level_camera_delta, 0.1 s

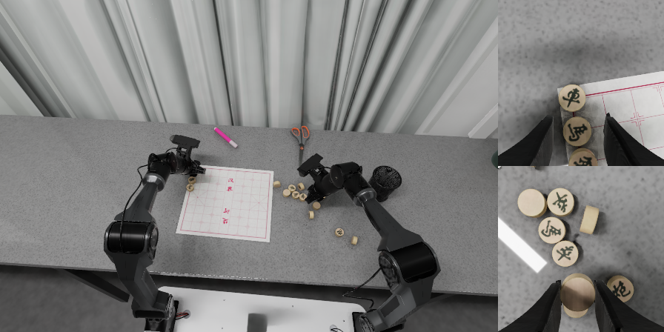R 220 842 468, -18 96 21, 74 -1 67, 25. L -198 852 580, 16 85 50, 95 0 -30, 36. Camera 905, 0 82 57, 100 0 0

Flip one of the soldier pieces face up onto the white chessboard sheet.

R500500518511512503493 L512498488495493488505
